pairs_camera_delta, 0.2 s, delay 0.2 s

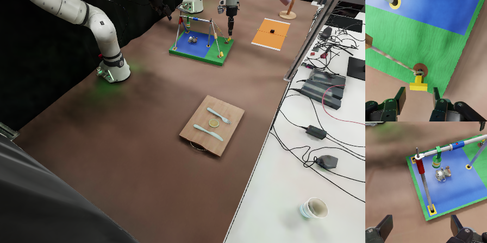R -108 -664 1155, 34 20 92, 73 56 -40, 87. L 346 -650 1339, 8 76 64, 10 -65 75, 45. Camera 845, -2 -56 -83

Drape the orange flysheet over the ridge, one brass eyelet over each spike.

R: position x=+0 y=+0 z=+0 rotation rx=-0.1 ry=+0.0 rz=+0.1 grip=+1 | L: position x=+70 y=-47 z=-5 rotation rx=+0.7 ry=-26.1 rz=-22.5 grip=-9
